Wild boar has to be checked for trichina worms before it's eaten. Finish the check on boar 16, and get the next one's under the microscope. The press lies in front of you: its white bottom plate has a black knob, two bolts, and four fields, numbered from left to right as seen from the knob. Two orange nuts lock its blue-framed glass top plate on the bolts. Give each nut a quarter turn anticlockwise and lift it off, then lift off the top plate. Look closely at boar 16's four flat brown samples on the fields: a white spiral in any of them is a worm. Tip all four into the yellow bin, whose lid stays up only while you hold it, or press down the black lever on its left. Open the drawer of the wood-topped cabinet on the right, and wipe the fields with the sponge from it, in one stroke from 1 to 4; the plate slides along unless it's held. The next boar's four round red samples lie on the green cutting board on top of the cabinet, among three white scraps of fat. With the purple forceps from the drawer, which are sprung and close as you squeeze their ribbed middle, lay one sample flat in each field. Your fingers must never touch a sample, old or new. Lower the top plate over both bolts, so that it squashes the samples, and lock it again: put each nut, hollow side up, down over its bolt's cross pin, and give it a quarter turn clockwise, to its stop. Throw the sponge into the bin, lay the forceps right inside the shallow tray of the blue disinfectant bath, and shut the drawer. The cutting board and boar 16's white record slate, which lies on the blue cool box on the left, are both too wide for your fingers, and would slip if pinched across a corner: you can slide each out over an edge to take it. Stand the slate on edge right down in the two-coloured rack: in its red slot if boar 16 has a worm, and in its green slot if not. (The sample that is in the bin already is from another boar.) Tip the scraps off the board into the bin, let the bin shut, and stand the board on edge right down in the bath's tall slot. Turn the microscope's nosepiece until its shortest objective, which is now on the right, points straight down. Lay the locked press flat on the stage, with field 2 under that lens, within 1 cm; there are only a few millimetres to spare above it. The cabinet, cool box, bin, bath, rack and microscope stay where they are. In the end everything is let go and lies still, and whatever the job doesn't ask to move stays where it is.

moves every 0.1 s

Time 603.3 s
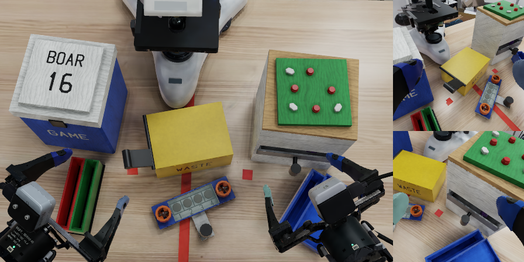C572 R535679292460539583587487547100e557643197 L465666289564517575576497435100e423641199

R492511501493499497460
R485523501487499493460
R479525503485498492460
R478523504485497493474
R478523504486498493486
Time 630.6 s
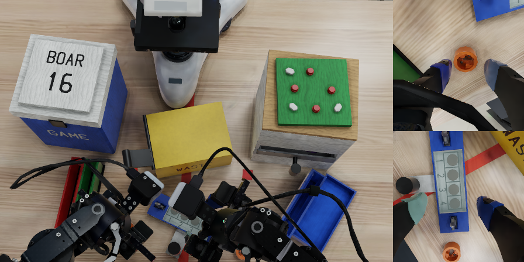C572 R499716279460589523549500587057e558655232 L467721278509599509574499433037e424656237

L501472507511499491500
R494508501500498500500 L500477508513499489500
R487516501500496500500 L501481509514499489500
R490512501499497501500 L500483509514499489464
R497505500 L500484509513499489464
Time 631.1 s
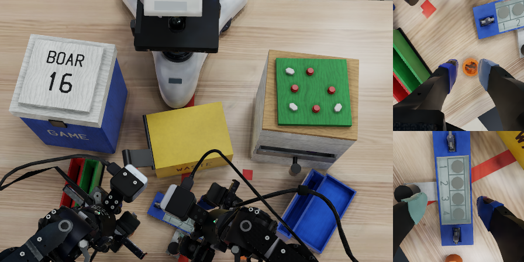C572 R496720279459589521547501588057e556657234 L467711283527591532576500435013e416651230

L500485511513499489478
L501486512514499489500
L500486515513499489500
L500485518513499489500
L499486524514498490500
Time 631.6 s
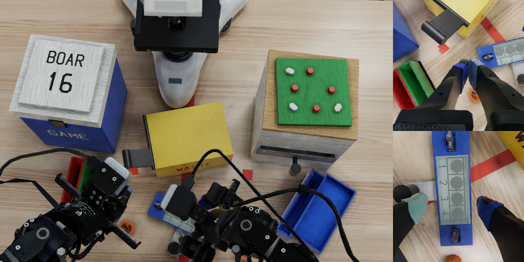C572 R496720279459589521546501589057e556656234 L470702292545572553576500435000e413647226

L498490523512498491500
L498495515507499494500
L499496513506499495500
L501494515507499495500
L500494516507499495500
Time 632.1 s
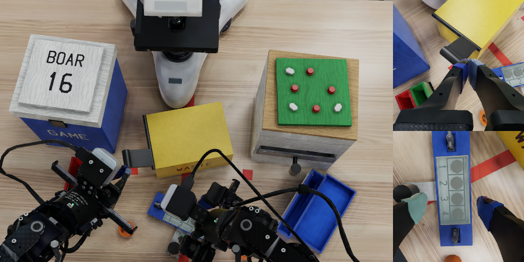C572 R496720279459589521546501589057e556656234 L470699299552559562577500436000e414648227

L499495513505499496500
L498497510504499497500
L499499509505499496500
L500502508506499495500
L499504507506499496500
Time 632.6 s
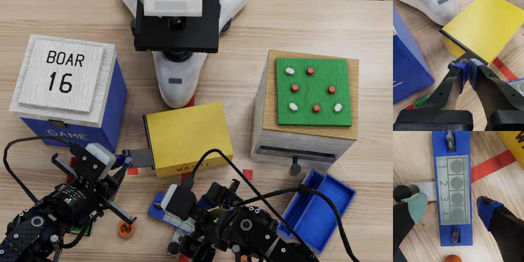C572 R495720279459589521546501589057e556656234 L470699304555548568578500437000e416650227

L499505507506499496500
L499504506505499496500
L500503502
hold
hold
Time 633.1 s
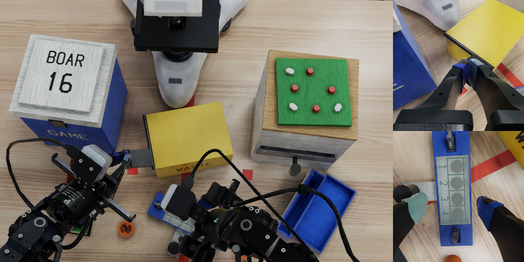C572 R495720279459589521546501589057e556657234 L469700305556542571578500438000e417651228

hold
R500502501501497500500
R500505503501495500500
R500507502500497499500
R501509500
R498506499
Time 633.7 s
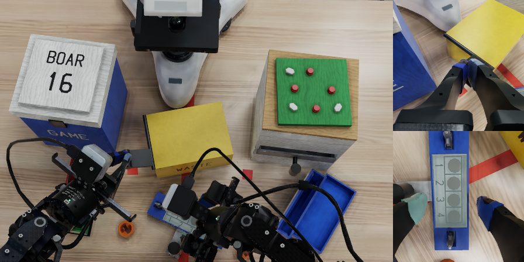C572 R496723280458589519543501590057e555657235 L469700305556542571578500438000e417651228

R499506499
R499507500
R499506499
R499503499501499500460
R498500499501499500460
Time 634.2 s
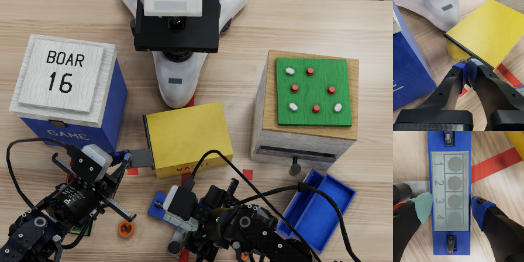C572 R496725280458589520543500590044e554657236 L469700305556542571578500438000e417651228

R499500499500500500460
R499500499500500500460
R499500499500500500460
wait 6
R500497500
R500493500
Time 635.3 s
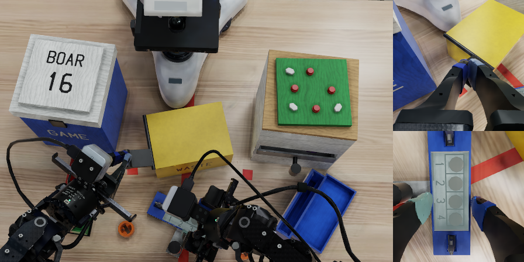C572 R496724280458589519543500590044e555657236 L469700305556542571578500438000e417651228

R501489500
R501486501
R502486501
R503486502
R511486504500497500490
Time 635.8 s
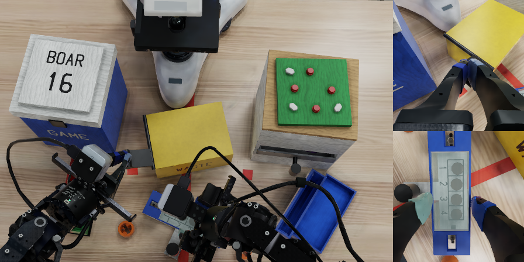C572 R495718279457588518541501591044e556656235 L469700305556542571578500438000e417651228

R521485507500493500490
R531496514501494498490
R533505521502498499490
R531511520501499500490
R525509514
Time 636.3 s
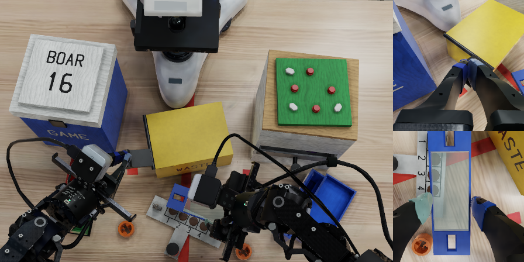C572 R507719284456588515534501594044e562652238 L469700305556542571578500438000e417651228

R518509511500499498490
R516511509500498499490
R516511510500498499490
R513510506500498499490e504493513
R510508506500498499490e504493513
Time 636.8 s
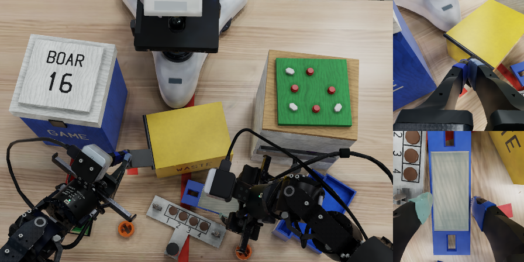C572 R512723288455589513530501596044e563650241 L469700305556542571578500438000e417651228

R511506506
R511505506500499499490
R506503503
R504504502
R502505501e501496507
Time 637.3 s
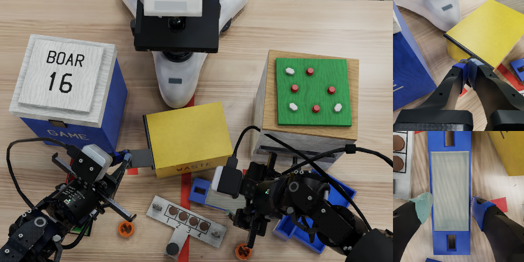C572 R515726289456589513528501596044e563649244 L469700305556542571578500438000e417651228

R503507501e501496509
R502504502
R503502503
R503500502
R503500502
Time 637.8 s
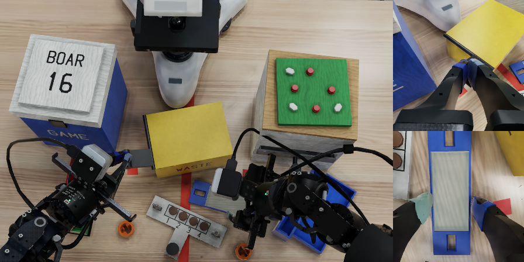C572 R515727289456589512528501596044e563649246 L469700305556542571578500438000e417651228

R503500502
R502500502
R502500501
hold
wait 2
R500500500500500500514
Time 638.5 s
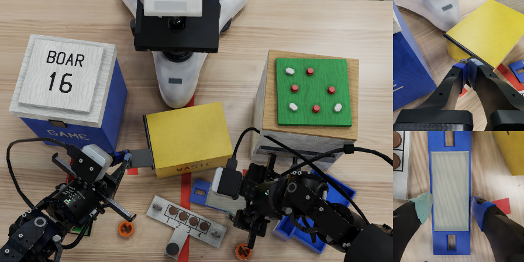C572 R515727289456589513528500596044e563649246 L469700305556542571578500438000e417651228

R500500500500500500513
R500500500500500500511
hold
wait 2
R500491500
R500482500
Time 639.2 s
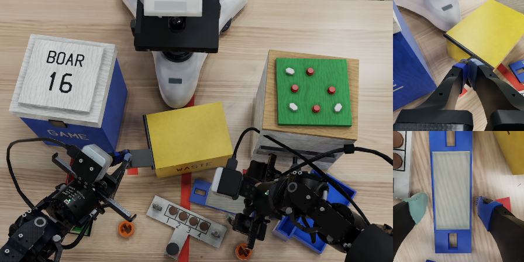C572 R515726289457589512529501596056e564648245 L469700305556542571578500438000e417651228

R488474491501497507489
R476471483503494513489
R472477475502494512494
R475483472501496508500
R480487476501497505500e506495494
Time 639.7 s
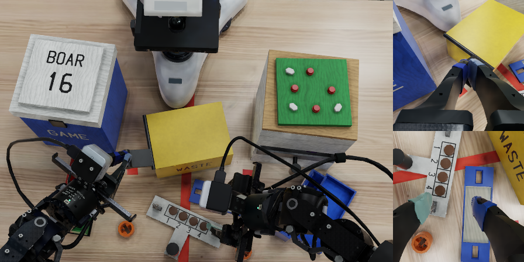C572 R504714281442581512522501598045e568646241 L469700305556542571578500438000e417651228

R483491475500498503500e505497494
R485494474
R486494477500498501500
R489496479
R494498487
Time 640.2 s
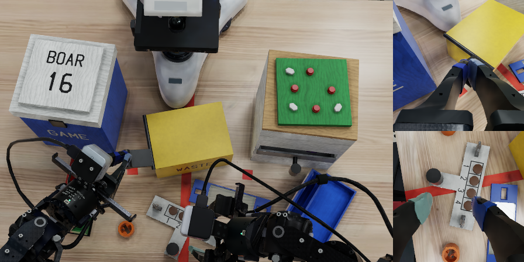C572 R497711272440579512520501598045e569645239 L469700305556542571578500438000e417651228

R494501489500499502500
R493503491501498503500
R493504491500498503500
R495504493
R494504494500499502500
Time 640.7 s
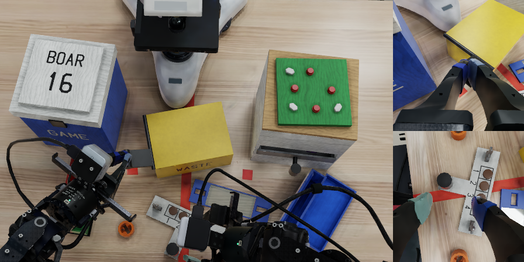C572 R494712269437577511518500598045e569646237 L469700305556542571578500438000e417651228

R493503493501498503500e495506492
R494504493500498503500e495506492
R495502495
R498501499
hold
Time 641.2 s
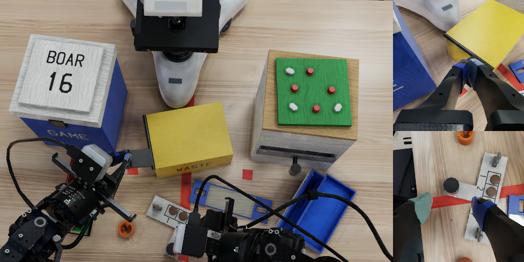C572 R493713267435575511517501599045e567648236 L469700305556542571578500438000e418652228

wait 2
R495507499 L496508499
R491513499 L492516498
R491514499 L492524498
R494512498 L495526498
R496511499 L500527498
